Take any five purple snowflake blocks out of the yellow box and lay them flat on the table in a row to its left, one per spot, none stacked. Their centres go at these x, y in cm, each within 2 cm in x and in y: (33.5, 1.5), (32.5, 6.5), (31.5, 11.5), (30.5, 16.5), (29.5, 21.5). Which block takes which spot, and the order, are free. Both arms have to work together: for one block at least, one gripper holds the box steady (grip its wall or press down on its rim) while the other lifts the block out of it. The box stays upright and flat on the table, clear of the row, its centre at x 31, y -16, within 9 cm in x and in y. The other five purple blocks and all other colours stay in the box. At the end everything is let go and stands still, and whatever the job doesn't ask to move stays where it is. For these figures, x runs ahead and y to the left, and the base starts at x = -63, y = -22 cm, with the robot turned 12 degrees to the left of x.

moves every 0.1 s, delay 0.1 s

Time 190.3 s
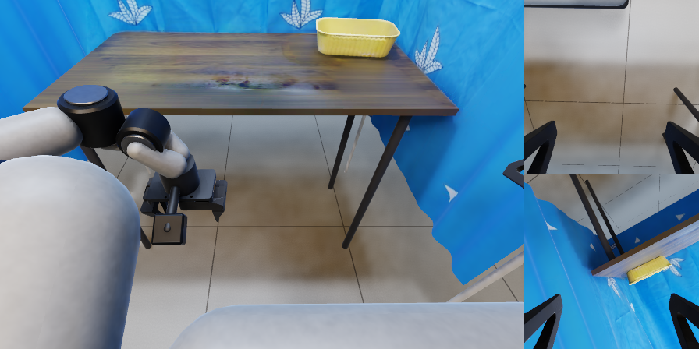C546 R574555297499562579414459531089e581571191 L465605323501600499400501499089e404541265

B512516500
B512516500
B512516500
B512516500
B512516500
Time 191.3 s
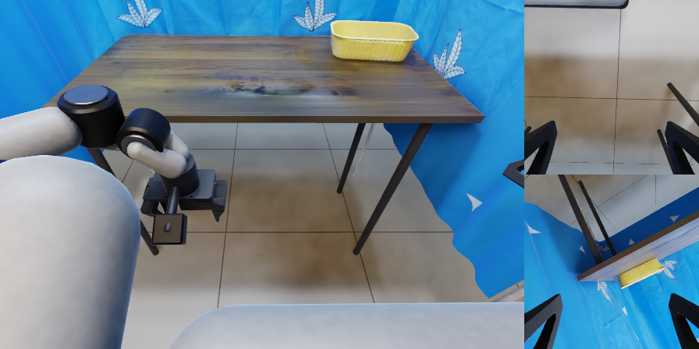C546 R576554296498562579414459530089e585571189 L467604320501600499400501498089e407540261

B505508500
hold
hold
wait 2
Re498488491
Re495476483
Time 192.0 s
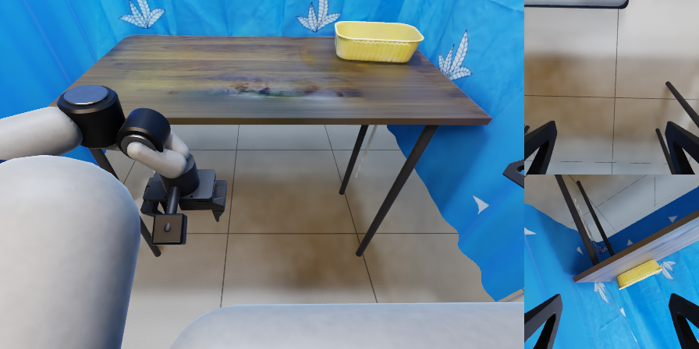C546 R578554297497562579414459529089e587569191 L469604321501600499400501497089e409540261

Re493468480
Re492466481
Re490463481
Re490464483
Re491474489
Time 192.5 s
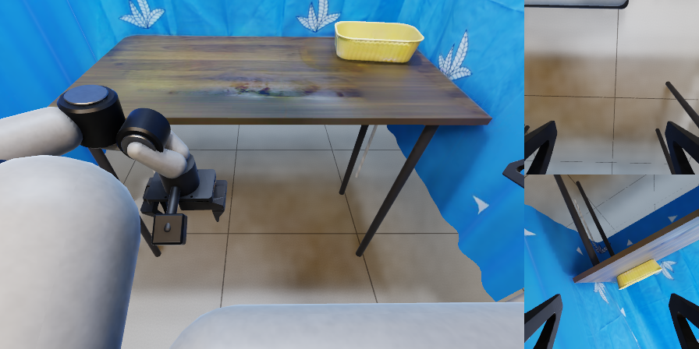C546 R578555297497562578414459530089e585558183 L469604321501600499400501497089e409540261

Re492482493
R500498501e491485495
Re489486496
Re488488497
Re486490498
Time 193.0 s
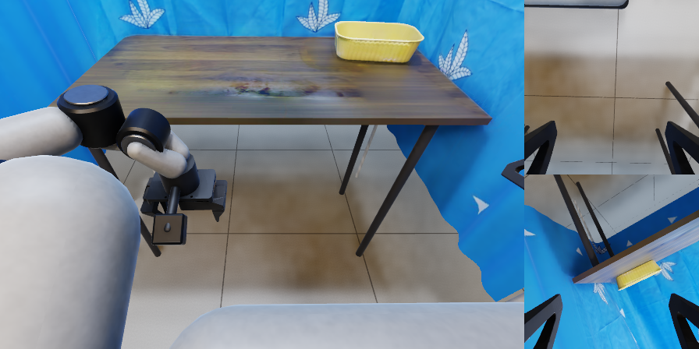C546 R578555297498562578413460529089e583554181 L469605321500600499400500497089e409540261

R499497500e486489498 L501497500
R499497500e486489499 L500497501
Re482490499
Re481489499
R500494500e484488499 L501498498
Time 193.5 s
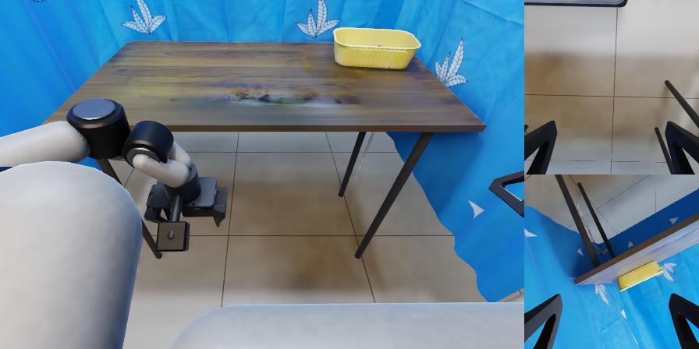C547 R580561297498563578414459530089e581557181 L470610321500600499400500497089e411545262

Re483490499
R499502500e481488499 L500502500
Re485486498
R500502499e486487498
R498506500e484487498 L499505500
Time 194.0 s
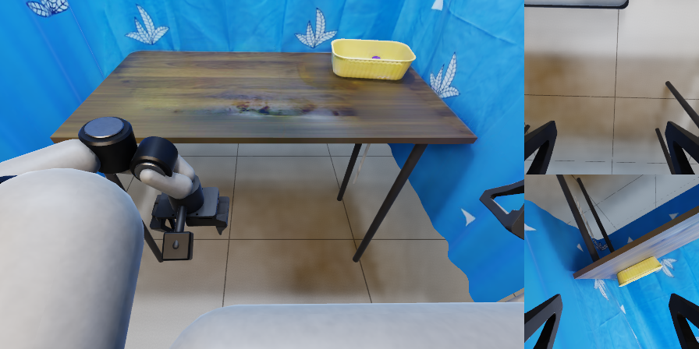C546 R580564299499561579414459530089e576558181 L470615323501600499400501497089e411548263

R499504499e484483497 L500504499
Re487482497
R500502499e488479496
R500503500e489475495 L500503499
R500502500e491472495 L500503499
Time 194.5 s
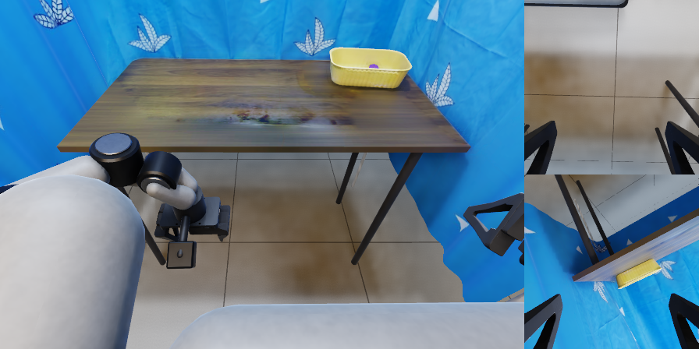C546 R575571293498562579414459530089e565556175 L466621318501600499400501498089e408553258

Re492469494
R500502499e495465494
R499502499e498461494
R499502499e501457495
R498502500
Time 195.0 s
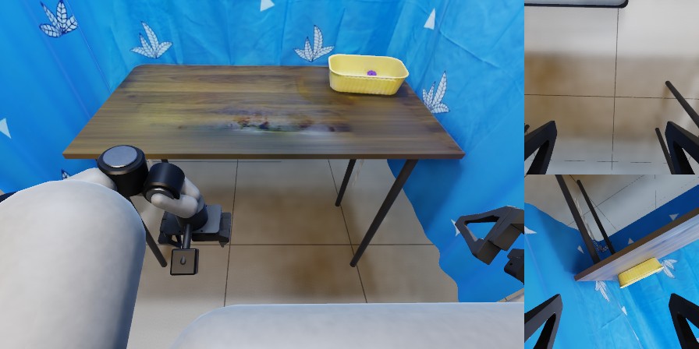C546 R577580298497562579414459530089e567554178 L467630321501600499400501496089e411561260

hold
hold
L500502500
hold
hold
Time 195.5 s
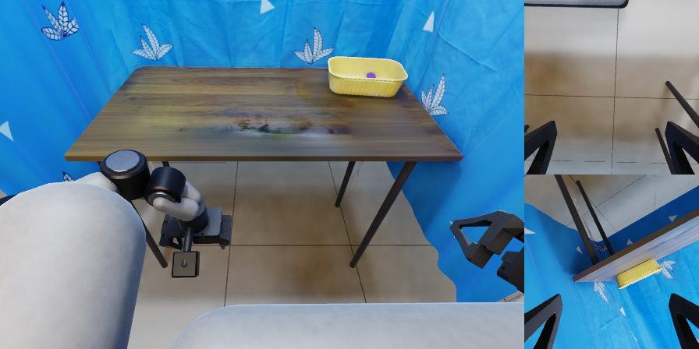C546 R576582297497562579413459529089e567549176 L468632320501600499400501496089e412562259

hold
hold
hold
hold
R501498504498500500500
R501497508497500500500
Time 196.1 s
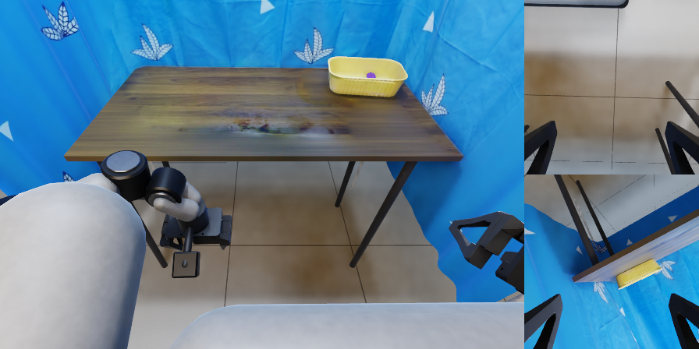C546 R576582297497562578414459529089e570547177 L467632320501600499400501496089e412562259

R502496517493500499495
R503495525491500498495e569458530
R504493530489498496492e573440545
R501495530487498497495
R502496530486498497493
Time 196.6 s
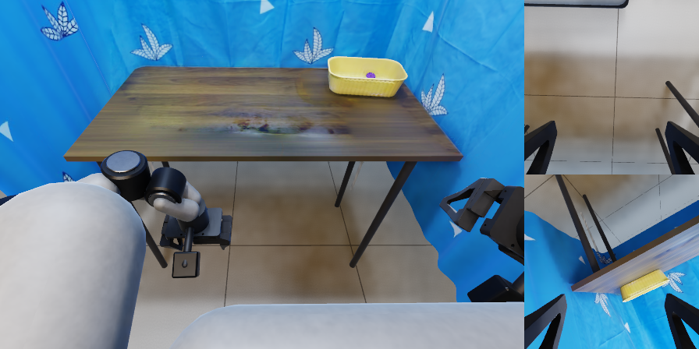C546 R577580308497572569414462535081e594531190 L467632320501600499400501496089e412563259

R500496530487498498500
R501497530487499498493
R500498528486499498495
R501497529487499498493
R500498528487499499500
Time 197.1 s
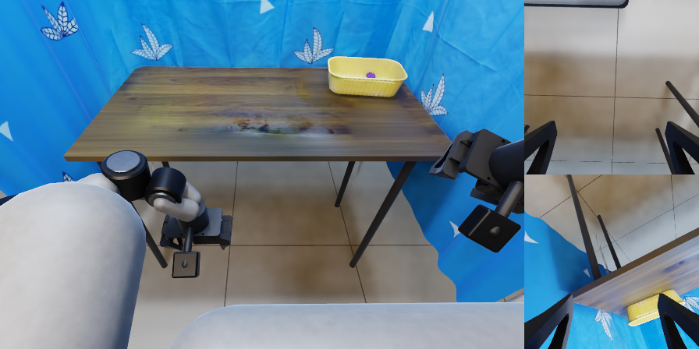C546 R578578324498585552413472541069e607506220 L467632320501600499400501496089e412563259

R500499527486499499493
R500498528486499499500
R500497529487499499493
R500498528487499499500
R499498528487499499493e497502548
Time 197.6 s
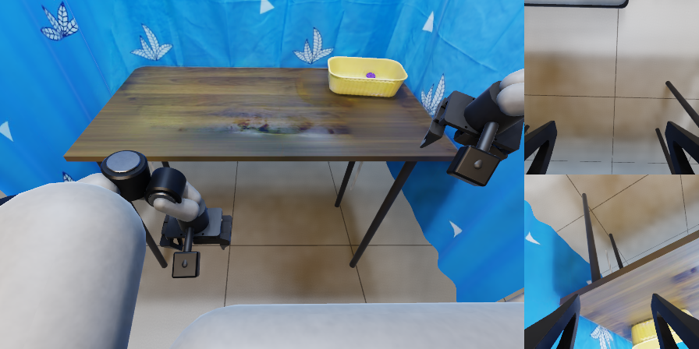C546 R579576339498594533413483545058e606499246 L467632320501600499400501496089e412563259

R499497528487499499500e495505548
R500500525487499499493
R501500522488499499500
R498499516491499500500
R497497515494499500500
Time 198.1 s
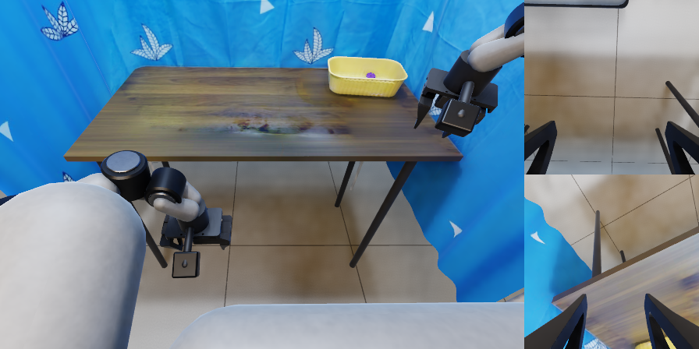C546 R580574353500599514412493547048e602501267 L467632320501600499400501496089e412563259

R499498512494499499500
R499498510494499500500
R498498508495499500500
R499498506497500500500
R499498504497500500500
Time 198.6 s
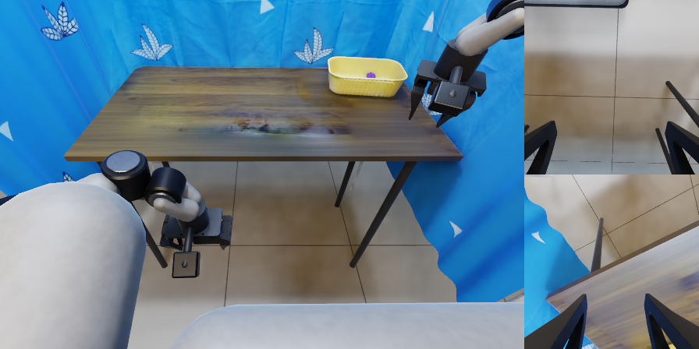C546 R579574359500600505412498547048e598504277 L467632320501600499400501496089e412563259

R499497504497499500495
R500497505498499499495
R499497504498499500500
R499497504498500500500
R500497502
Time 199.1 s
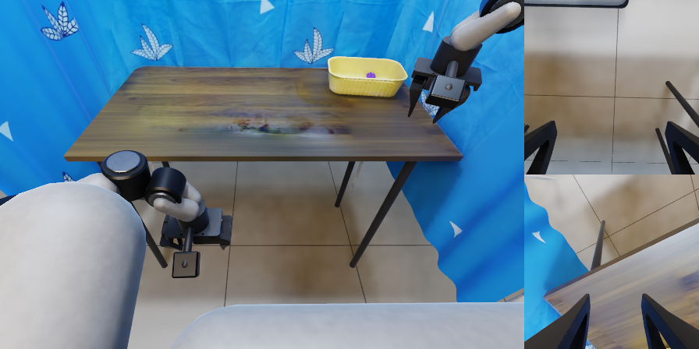C546 R580573361500600502412500547043e597506281 L467632320501600499400501496089e412563259

R499498500
R499497500
R500497500
R500497500
R500497499
R500497499
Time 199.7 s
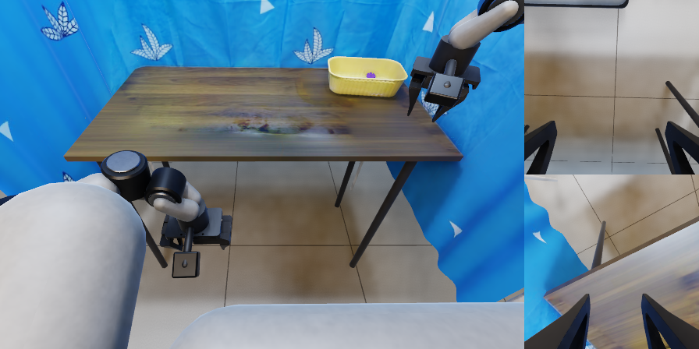C546 R579573362501600501412500547043e596506282 L467632320501600499400501496089e412563259

R500498500
R500498500
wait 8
L506495503502500500500
L511490505503499500500
L526480511507499499495
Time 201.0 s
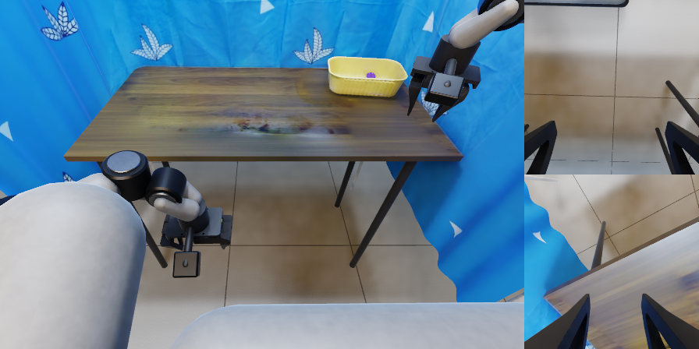C546 R579573362501600501412500547043e596506282 L468632320501600500400501496089e412563259

L537471516510499499495e505497513
L545464522513499498492e508496519
L544460526515499499495
L545459526515499499494
L548462521513499498500e518505525
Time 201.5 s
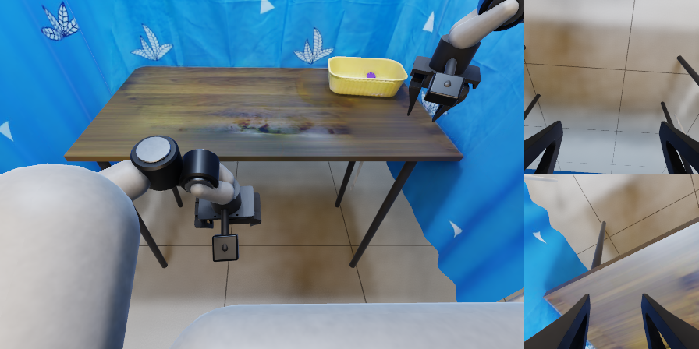C546 R579573362501600501412500547043e596506282 L488618330501598519400503493078e417566267

L547462521513499498493e519499529
L544458524515499499495
L544459524514498499493
L547462520513499498500e528496533
L546462522513499498494e528486535
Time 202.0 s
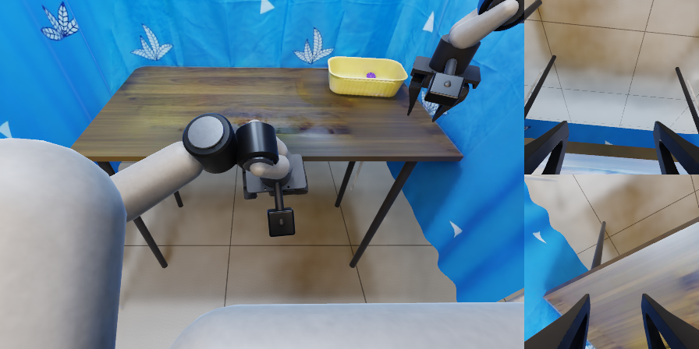C546 R579573362501600501412500547043e596506282 L509603339502593538401506491068e427570279

L543460525514498499500
L546459524514498498493
L547462520513499499495e534477532
L543462520513498499494e532471530
L541461521513498499500
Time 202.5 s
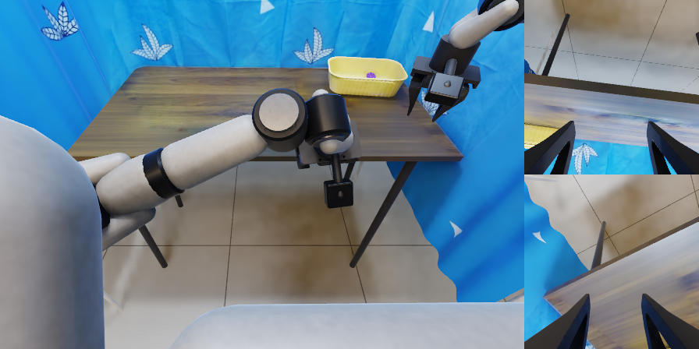C546 R579573362501600501412500547043e596506282 L530588350501582557401509489058e442564294

L531470514509500498500
L521481507506500499500e514476512
L508491504e504478507
L503492504
L502494501
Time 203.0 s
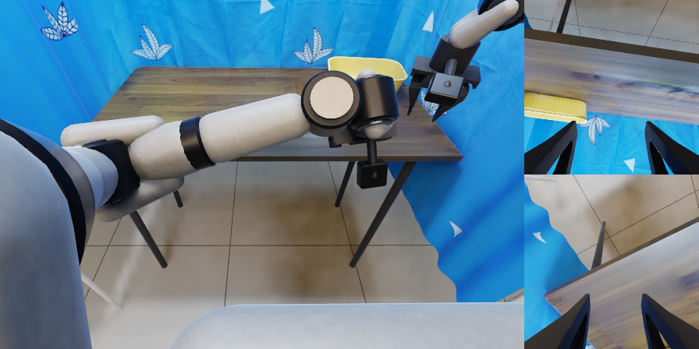C546 R579573362501600501412500547043e596506282 L541578355500575566401510489056e451555302

L501497500
L501497500
L501496501
L501497500
L501497500
L500498500
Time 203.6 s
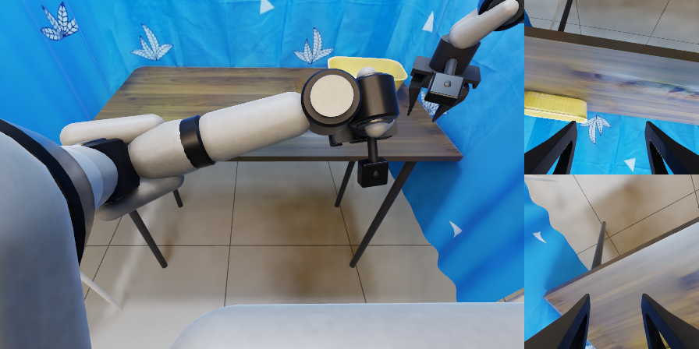C546 R579573362501600501412500547043e596506282 L541578355501575566401511489056e451555302

L500498500
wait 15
B506502499
B510503497
B515504497
B518505496
B519506496
B519506496
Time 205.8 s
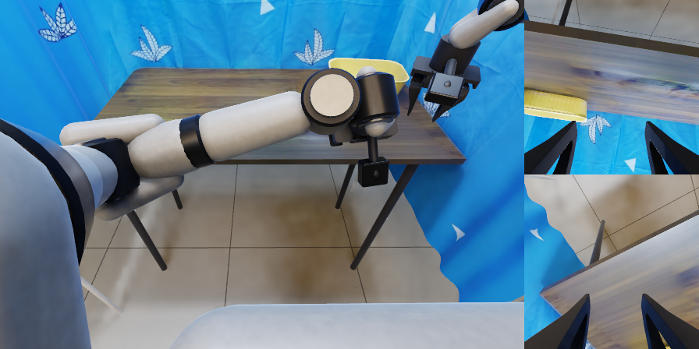C546 R580572363501600501412500548043e596505283 L542577357502575566401511490056e451554305

B518506496
B518506496
B518506495
B518506495
B519505495
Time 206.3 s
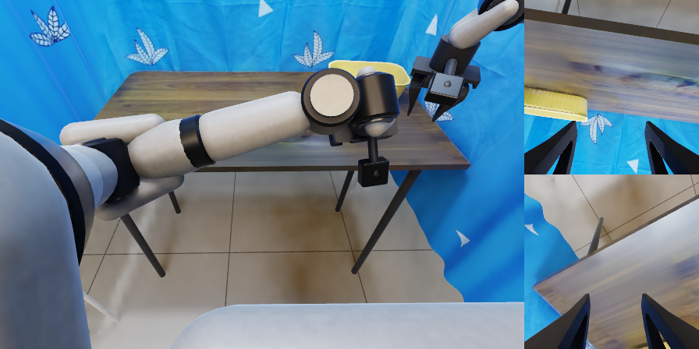C546 R577576364501600501412500547043e594509284 L539581357501575566401511489056e449557304

B519505496
B519505496
B518506496
B518506496
B518506495
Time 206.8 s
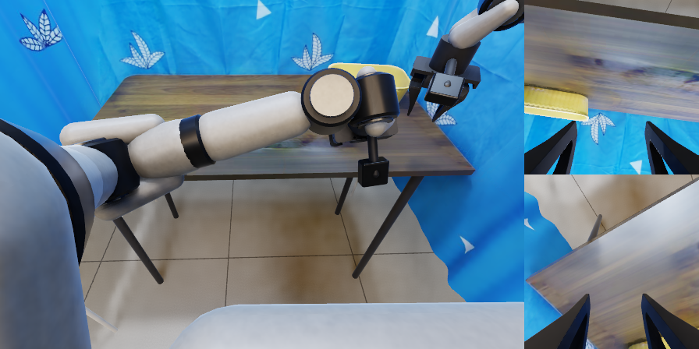C546 R580573362501600501413500549043e595505282 L541578356502575566401511491056e450554304

B518506495
B518506495
B518506496
B518505496
B519505496
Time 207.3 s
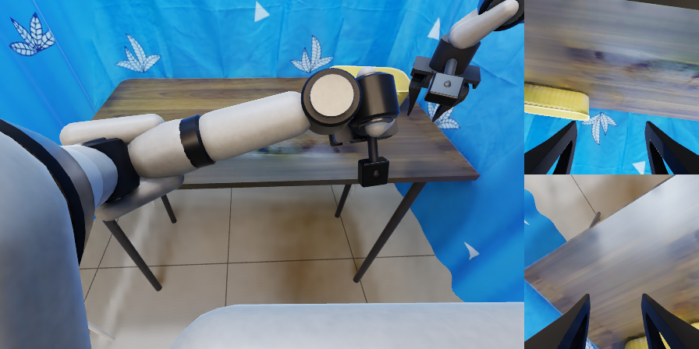C546 R579575362501600501412500548043e596507282 L541580355501575566401511490056e451556302

B519505495
B519506495
B518506496
B518506496
B518506496
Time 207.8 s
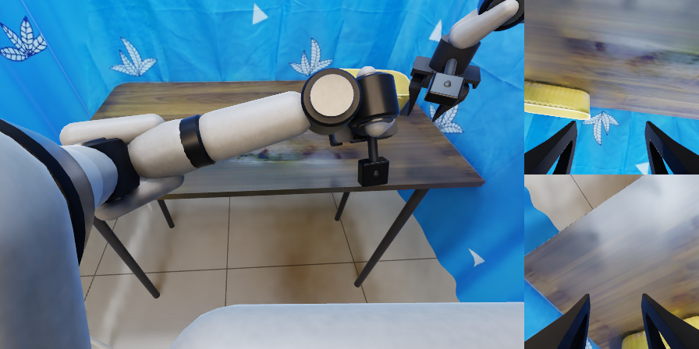C547 R581576365501600501412500547043e598509285 L543581359501575566401511489056e453557305

B518506495
B518506495
B519506496
B519505496
B519505496
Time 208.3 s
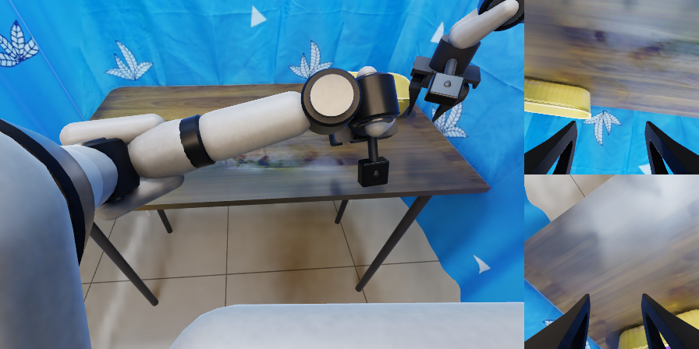C546 R581574363501600501412500548043e598507283 L543579356502575566401511490056e452555303

B518505495
B518506495
B518506495
B518506496
B518506496
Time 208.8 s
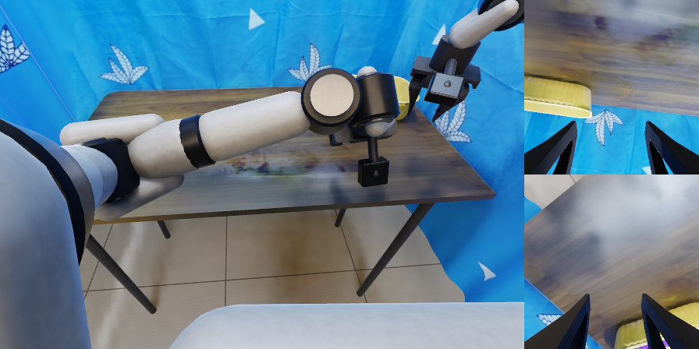C546 R580572362501600501412500548043e596505282 L541577356502575566401511490056e451554303

B518506496
B518506496
B518506495
B519505495
B519505496
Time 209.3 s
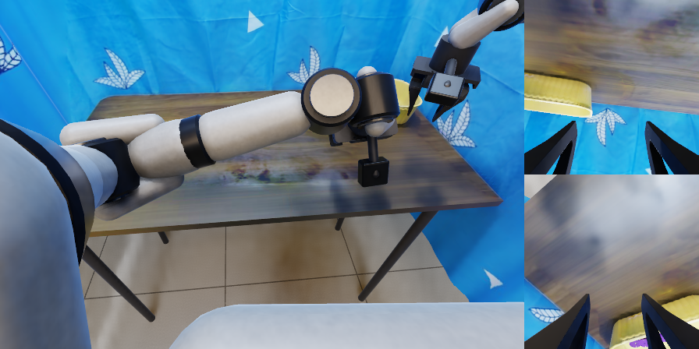C546 R581572362501600501412500548043e597505283 L543577356502575566401511490056e452554304

B519505496
B518506496
B518506495
B518506495
B518506496
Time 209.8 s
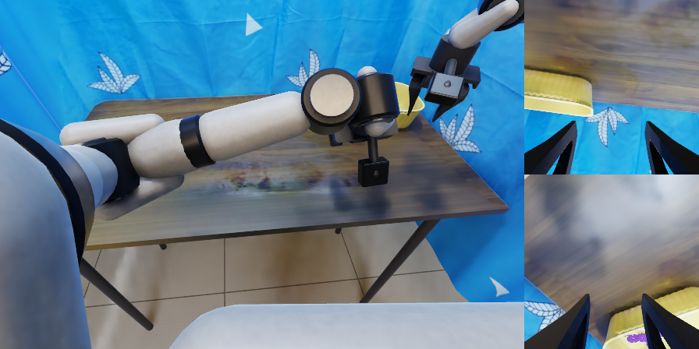C546 R581576362501600501412500548043e596509282 L542581356502575566401511491056e452557304

B518506496
B518506496
B518505495
B518505495
B519505495
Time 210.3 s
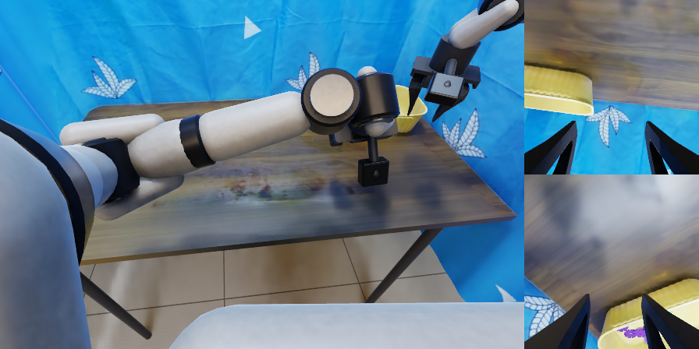C546 R582569363501600501412500548043e598501283 L543573357502575566401511490056e453550305

B519506496
B519506496
B518506496
B518506496
B518506495
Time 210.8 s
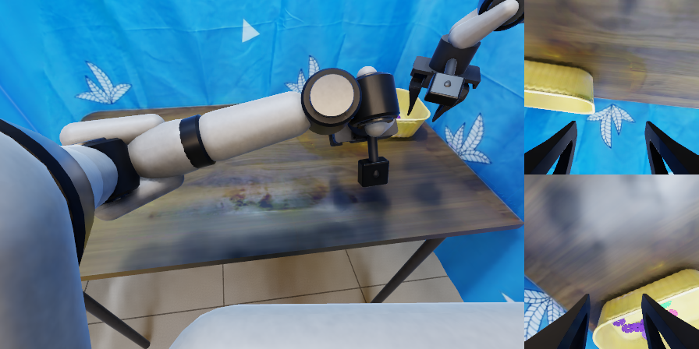C545 R579571364501600501413500549043e595504284 L541576359502575566401511491056e450553307

B518506495
B518506495
B518506496
B518505496
B518505496
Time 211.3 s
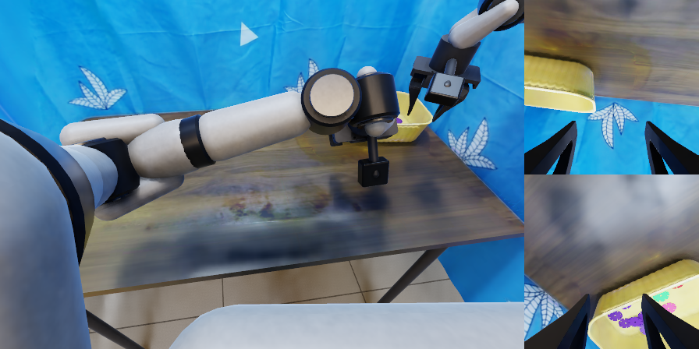C545 R581571363501600501412500548043e597504283 L542576358502575566401511491056e452553305

B518505496
B518506495
B518506495
B519506495
B519506496
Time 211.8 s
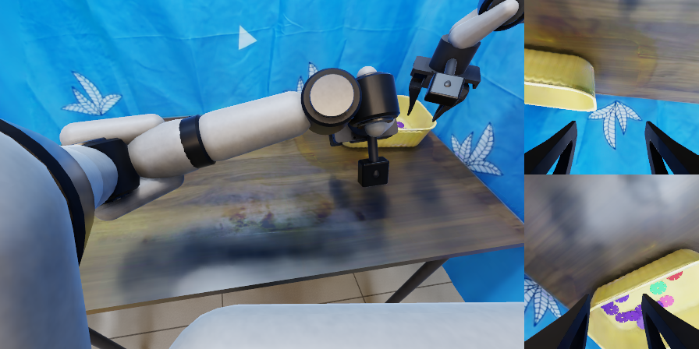C546 R580573364501600501412500548043e597505284 L542577358502575566401511490056e452554305

B519506496
B518506496
B518506496
B518506495
B518505495
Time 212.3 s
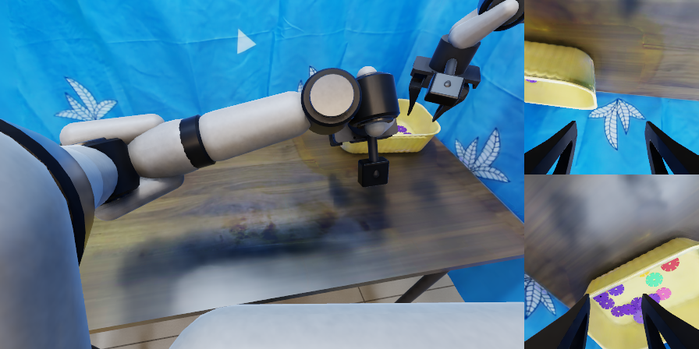C546 R576574362501600501412500548043e593507282 L538579356502575566401511490056e448555303

B518505495
B518505496
B518506496
B518506496
B518506495
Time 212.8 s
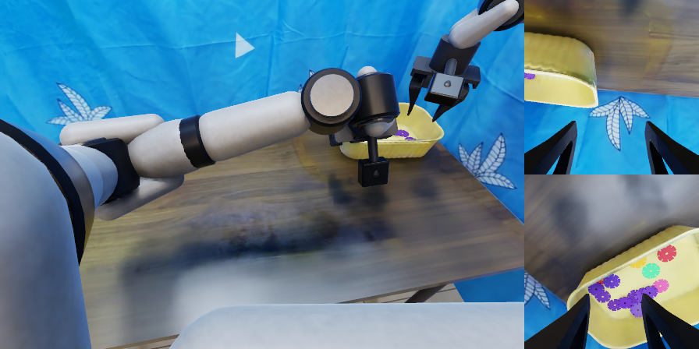C546 R581573363501600501412500548043e597505283 L543577357502575566401511490056e452554304

B518506495
B518506496
B518506496
B519506496
B519506495
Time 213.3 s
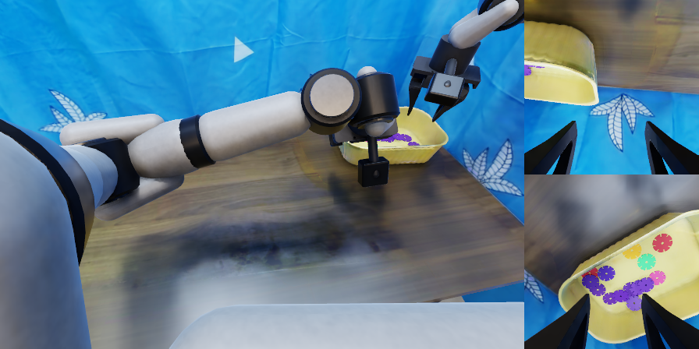C546 R579573363501600501412500548043e596505283 L541577356502575566401511490056e451554303

B519506495
B518506496
B518505496
B518505496
B518505495
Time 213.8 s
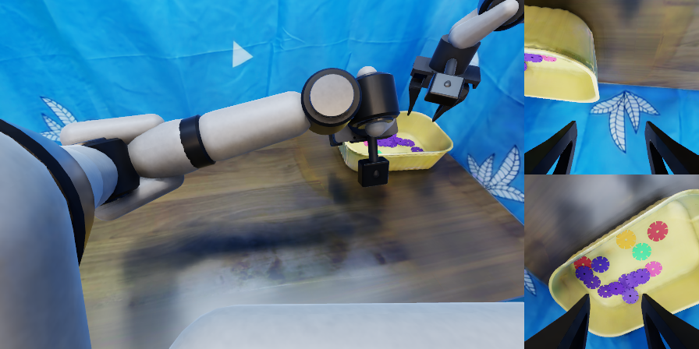C546 R581573359501600501413500549043e596506279 L542578354502575566401511491056e451554302

B518506495
B518506495
B518506496
B518506496
B518506496
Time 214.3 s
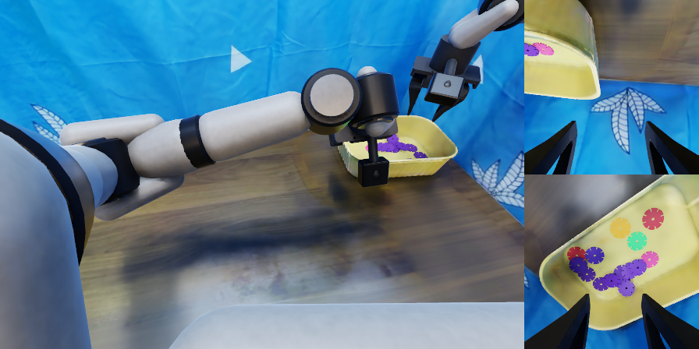C546 R582572361501600501412500548043e598505281 L544577355502575566401511490056e453553303

B518506496
B513504497
B509503498
hold
hold
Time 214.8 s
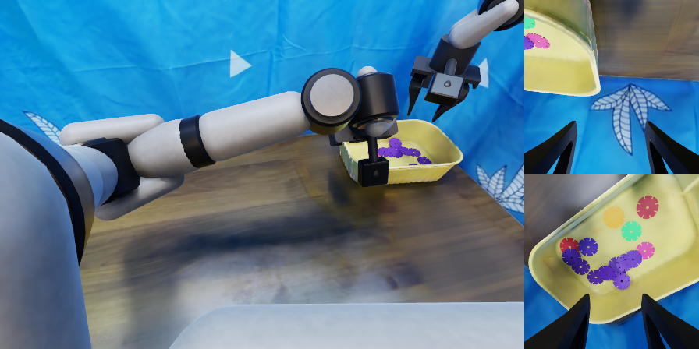C546 R575571360501600501412500547043e592504280 L537576354501575566401511489056e446552301

hold
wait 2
R501500500499502500500 L502502502
R501502501499505500500 L504505503
R502504502500508500500 L507509505e503484503
R502505502500508500500 L508511506499501500500e504479504
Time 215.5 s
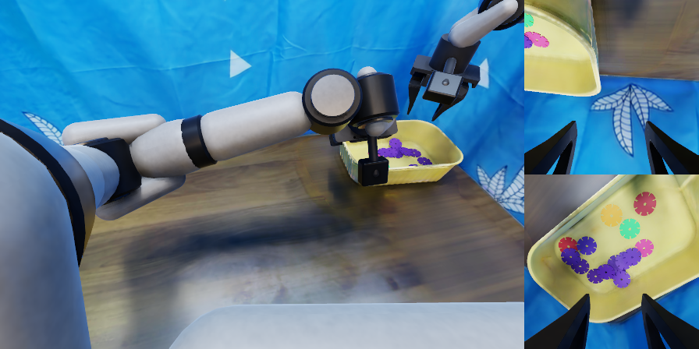C546 R575571361501600501414500551043e592504280 L537577355501575566401511489056e447552301

R501505502500508501500 L507509508
R500503503500508502500 L507506507
R501504502500509501500 L508509504500501499500e505489502
R502505502500510501500 L508512504e505486502
R502506502500510501500 L505510507
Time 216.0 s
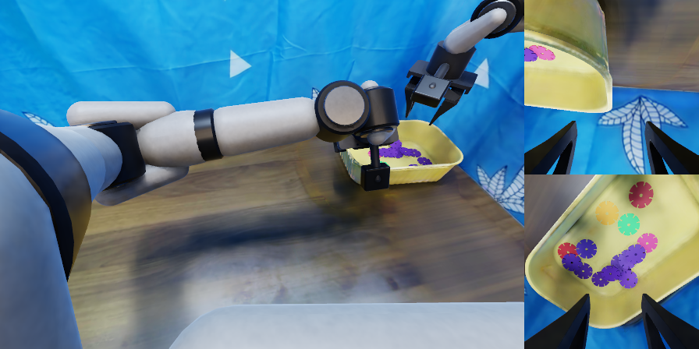C546 R576575362500600500424501565043e592504280 L541584357502576565401511491056e450547302

R501503503501509501500 L506507506
R502506503500511501500 L506509503500501499500
R503508504500515502500 L505513502e504494501
R502506503500512501500 L502512501e503491501
R501507503500512501500 L500508502
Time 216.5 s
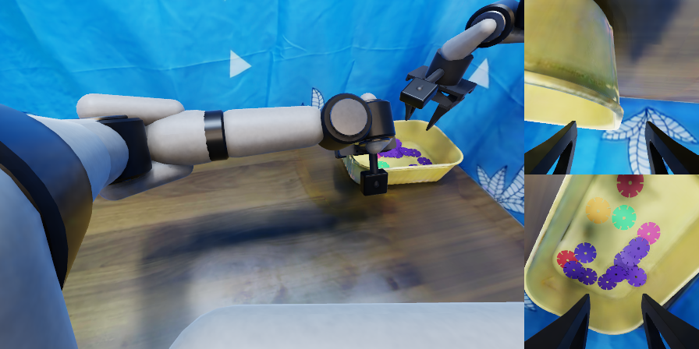C546 R578578363499600500438500578043e592505279 L543589359503576565401511491056e452545303

R502509505501516502500 L502506502
R503512505500518501500 L501508501
R503513504500518501500 L501507500
R503513504500518501500 L501504500500500500494e502493501
R501513504500518502500 L501502500500500500494e502490501
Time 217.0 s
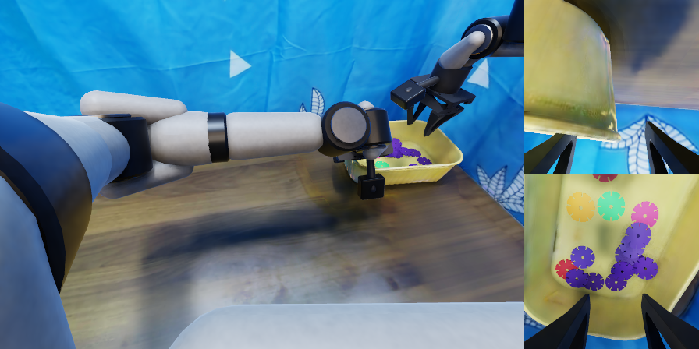C546 R581584366498600501467499595043e592506280 L543592359503575566401512491053e452544303

R501513505500518502500 L501499500500501500488
R502513505499517501500 L502497501500500499488
R500509503499510501500 L500499501500500500488
R500508503500510501500 L500499501500500500488
R503507505501513501500 L500500501500500500488
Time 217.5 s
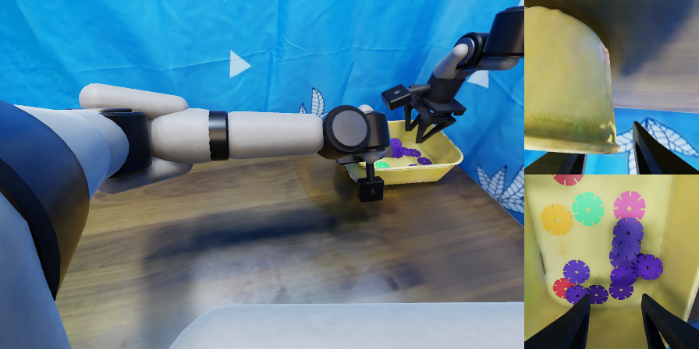C546 R582589368496600500492499600043e591508282 L543593359503575566401511492030e453542303

R503508504500511500500 L501499500500500500488e502491501
R501508503500510500500 L501499499500500500488e502489501
R501507504501511501500 L500498500501500500488
R501507504500511501500 L500499500500500500491
R502506503500508500500 L500500499500500500494
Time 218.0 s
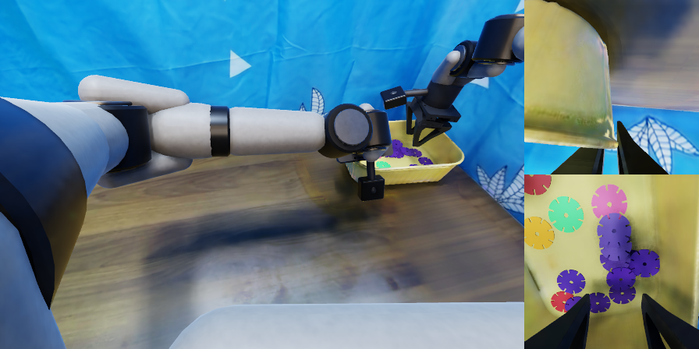C546 R584593369496600501511500599043e591509284 L543592359503575566401511491008e453541303

R501505503500507500500 L499500500500500500495
R500503504501507501500 L499500500500500500495
R500504504501507501500 L499500500500500500495
R501504503500506500500 L499500499500500500504e501491500
R500503503500506500500 Le502490500
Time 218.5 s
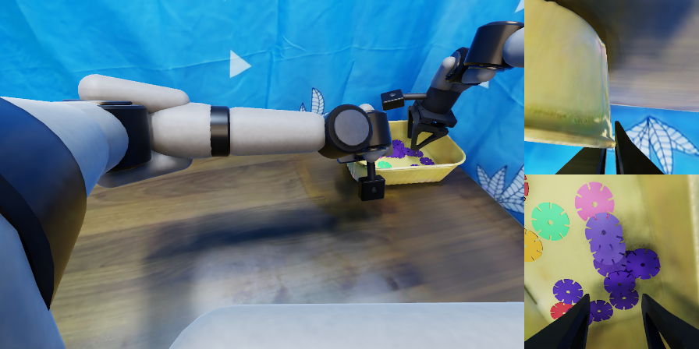C546 R585596369495600500523501597043e590511285 L543592359504575566401512492006e453540303

R500502503501505501500
R500503503501504501500
R501503502501503500500
R501504502500503500500
R500504502500503500500
